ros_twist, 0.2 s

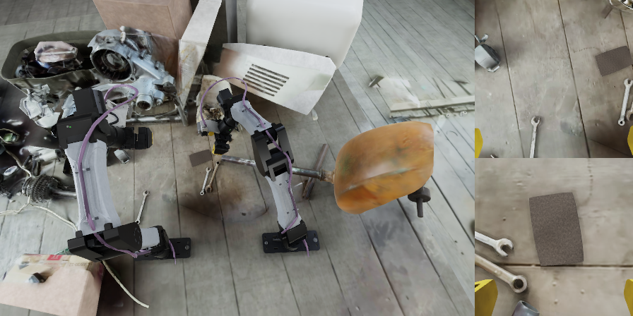R 392 39 94, -12 56 -82, 99 16 -3, 85. L 277 270 311, 47 -2 -88, -3 -100 1, 94. Camera -146 -48 932, 48 -1 -88, -5 -100 -2

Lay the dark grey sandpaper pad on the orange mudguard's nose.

right_twist: {linear: {x: 0.003, y: 0.036, z: -0.024}, angular: {x: 0.04, y: -0.02, z: 0.12}}
right_gripper: {position: 0.084}
left_twist: {linear: {x: 0.000, y: 0.000, z: 0.000}, angular: {x: 0.00, y: 0.00, z: 0.00}}
left_gripper: {position: 0.094}
